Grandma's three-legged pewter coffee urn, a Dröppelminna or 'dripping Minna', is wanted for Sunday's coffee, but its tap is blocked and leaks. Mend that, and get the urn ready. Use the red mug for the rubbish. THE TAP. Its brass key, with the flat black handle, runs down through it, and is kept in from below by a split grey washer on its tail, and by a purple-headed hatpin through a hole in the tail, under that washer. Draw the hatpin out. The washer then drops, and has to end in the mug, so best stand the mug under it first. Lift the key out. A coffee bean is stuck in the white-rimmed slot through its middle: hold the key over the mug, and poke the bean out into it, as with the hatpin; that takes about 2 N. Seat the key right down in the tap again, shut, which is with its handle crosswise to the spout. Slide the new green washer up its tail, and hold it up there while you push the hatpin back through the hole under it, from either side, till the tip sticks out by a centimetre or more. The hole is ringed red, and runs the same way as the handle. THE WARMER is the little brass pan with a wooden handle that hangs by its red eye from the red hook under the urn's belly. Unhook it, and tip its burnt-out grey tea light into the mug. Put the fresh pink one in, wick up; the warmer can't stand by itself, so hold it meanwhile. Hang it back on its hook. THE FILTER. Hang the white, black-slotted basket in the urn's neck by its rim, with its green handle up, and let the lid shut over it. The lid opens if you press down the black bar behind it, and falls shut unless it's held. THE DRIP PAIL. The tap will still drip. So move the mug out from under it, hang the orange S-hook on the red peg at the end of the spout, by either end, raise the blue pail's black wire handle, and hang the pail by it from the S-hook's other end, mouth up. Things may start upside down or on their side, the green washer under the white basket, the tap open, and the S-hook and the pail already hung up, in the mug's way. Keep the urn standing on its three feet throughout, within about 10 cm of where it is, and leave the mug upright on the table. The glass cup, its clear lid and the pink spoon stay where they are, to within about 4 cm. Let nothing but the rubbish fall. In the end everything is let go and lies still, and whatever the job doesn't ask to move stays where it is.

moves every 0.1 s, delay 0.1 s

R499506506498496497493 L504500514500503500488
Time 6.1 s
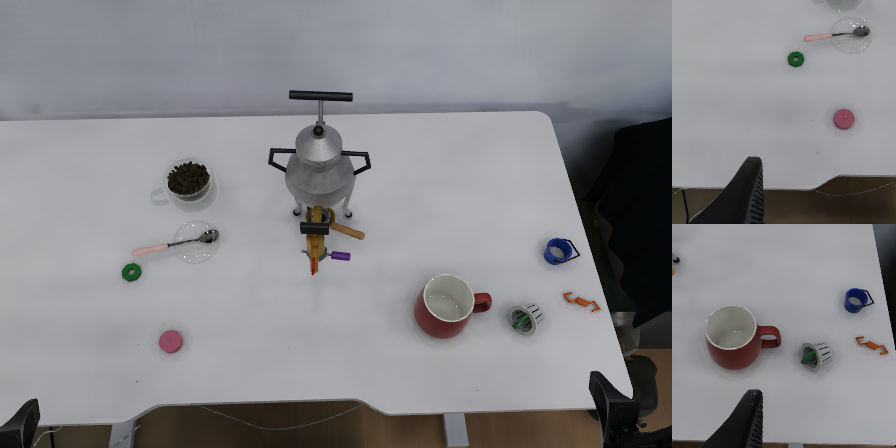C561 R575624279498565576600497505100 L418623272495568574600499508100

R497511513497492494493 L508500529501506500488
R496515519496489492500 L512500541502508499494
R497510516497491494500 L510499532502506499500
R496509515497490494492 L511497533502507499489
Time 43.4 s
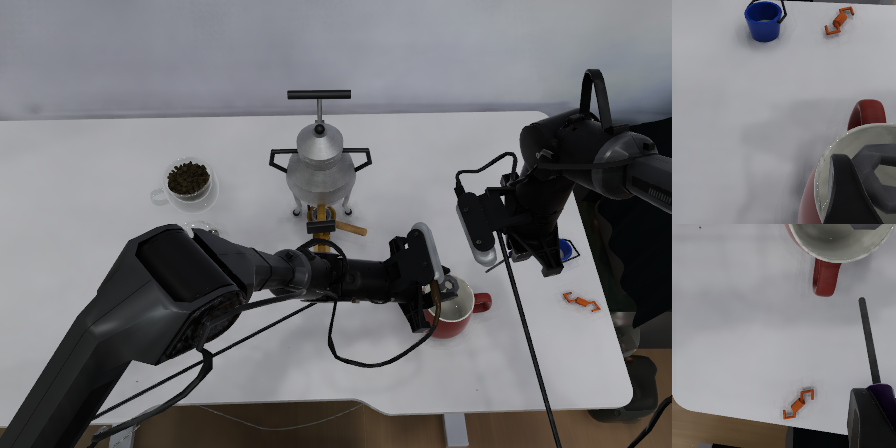C561 R563660329511599496482506598012 L545685327585550515517500401031

L503505492
L503503494
L503502494
L503502495
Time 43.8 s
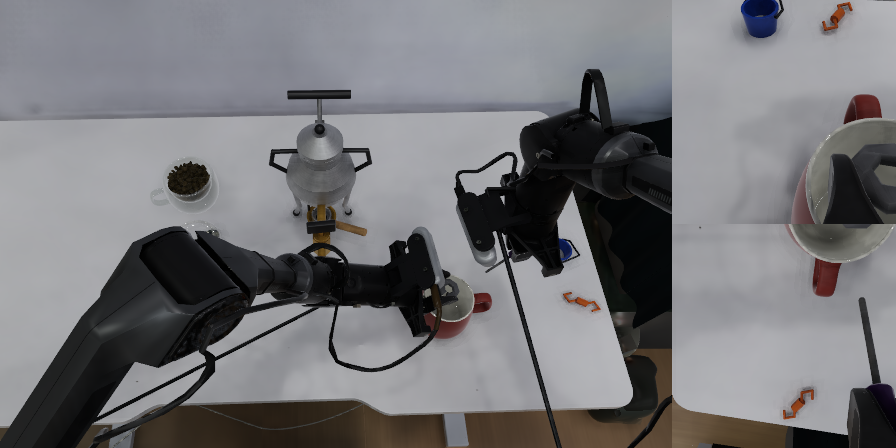C561 R563660329511599496482506598011 L545686326585550515517500402031

L503502495
L502502495
L502501497
hold
hold
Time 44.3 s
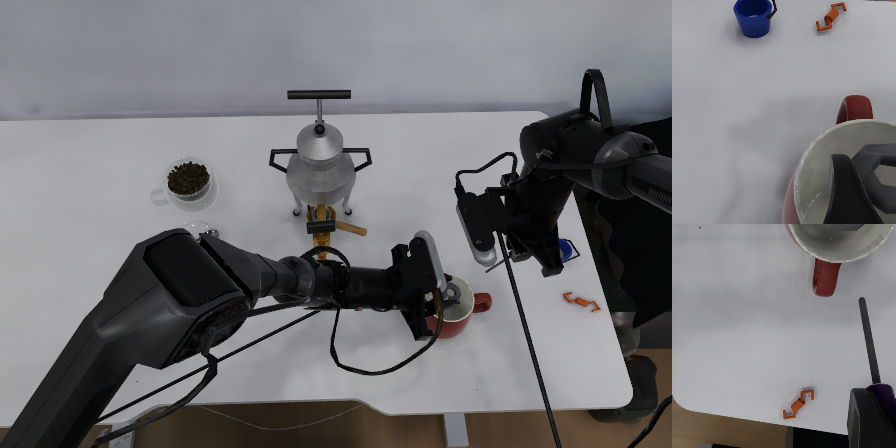C561 R563660329511599496482506598011 L546686325585550514517500401031

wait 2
L500500501500500500515
L500500500500500500515
L500500500500500500512
hold
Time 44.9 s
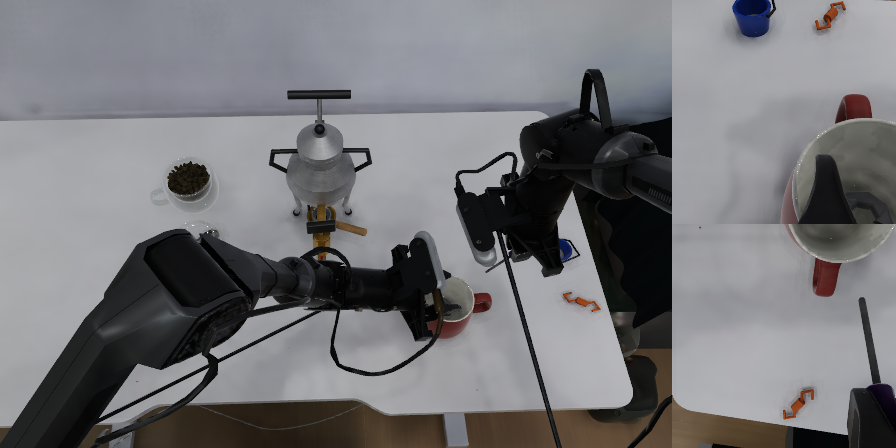C561 R563660329511599496482506598011 L546686325585550514517500401044

L492490507504495505500
L484481514507490510500
L477473520510486515494
L473469525511485517494
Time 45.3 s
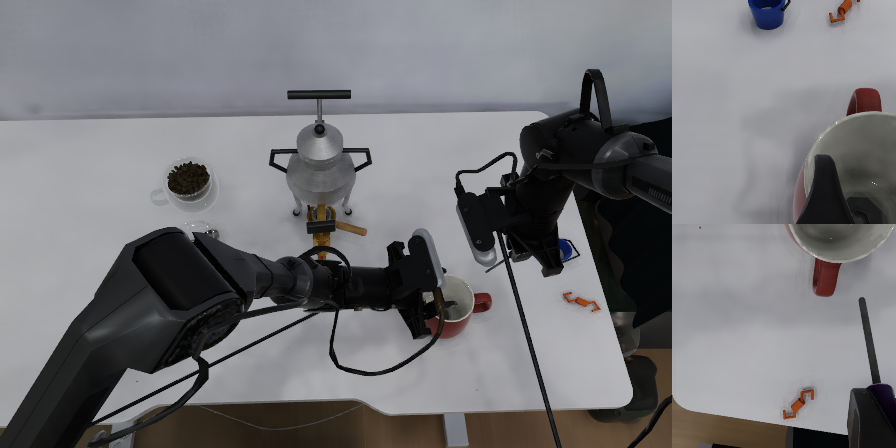C561 R563660329511599496482506598011 L543683327581555521522505403043

L467468528510486519493
L461468530509486521500
L460472528505489519495
L461476524501493517500
